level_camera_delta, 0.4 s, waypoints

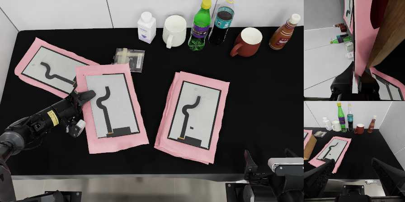R 297 662 123, -1 53 85, 100 -3 3, 100. L -203 731 324, 68 37 64, -39 92 -12, 6. Camera 857, -1 92 39, 100 1 0

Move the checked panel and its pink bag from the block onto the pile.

L502462504501499502494
